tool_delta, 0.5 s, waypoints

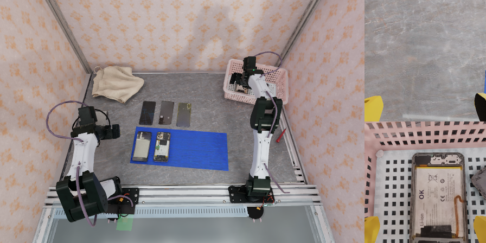R 363 886 783, 11 83 54, 96 5 -26, 90. L -345 836 431, -4 87 49, 100 0 10, 86. Camera 945, 1 86 50, 100 -2 0

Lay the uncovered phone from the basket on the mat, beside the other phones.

R498508520497502497501 L500500500500500500499
